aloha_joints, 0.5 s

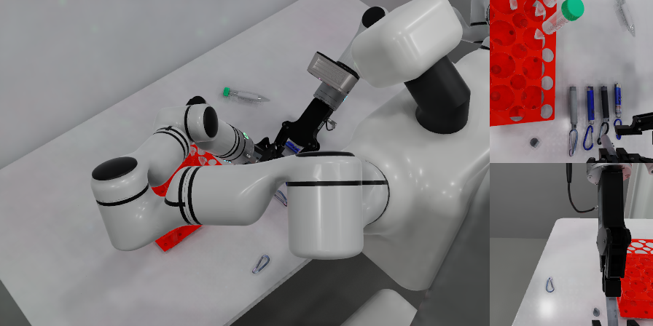R joints 26 96 -121 -60 112 62 -101, 289 -39 100, 0 82 -58, 100 0 0, 33. L joints -54 -82 -30 -89 88 -39 -52, 291 8 120, 0 -55 -84, -1 -83 55, 12. Camera -217 565 1118, 43 -42 -80, -70 -72 0
[-0.938, -1.436, -0.521, -1.560, 1.543, -0.686, -0.915, 0.19, 0.456, 1.670, -2.117, -1.050, 1.960, 1.083, -1.763, 0.51]

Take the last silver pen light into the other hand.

[-0.969, -1.488, -0.517, -1.556, 1.589, -0.656, -0.995, 0.00, 0.454, 1.670, -2.115, -1.052, 1.963, 1.080, -1.761, 0.52]
